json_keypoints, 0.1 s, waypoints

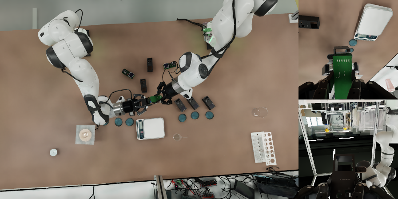R 459 -24 267, -14 95 29, -99 -15 1, 41. L 450 21 325, 24 -60 -76, 96 25 11, 35. Camera 584 -39 1525, -11 1 -99, 7 100 0
{"right": {"points": [475.8, -137.1, 231.7, 489.6, -19.1, 266.9, 429.0, -28.0, 267.2]}, "left": {"points": [421.4, 93.3, 416.7, 476.4, 28.3, 327.8, 423.8, 14.7, 322.1]}}

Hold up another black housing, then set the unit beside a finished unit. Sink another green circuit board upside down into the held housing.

{"right": {"points": [475.3, -137.5, 233.6, 468.8, -22.3, 268.1, 447.9, -25.5, 268.2]}, "left": {"points": [421.8, 88.7, 411.4, 459.5, 20.0, 320.0, 440.2, 15.0, 317.9]}}
